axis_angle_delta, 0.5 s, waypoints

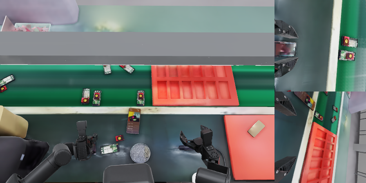R 369 -325 190, 78 23 -59, 27 -96 -2, 108. L 355 241 49, 47 5 -88, 11 -99 0, 58. Camera 67 -26 1334, 41 -1 -91, 0 -100 1

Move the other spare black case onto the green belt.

left position: -3.0 -0.5 -0.9; rotation: 0.22 -0.22 0.95 0.7; gripper: 5.8
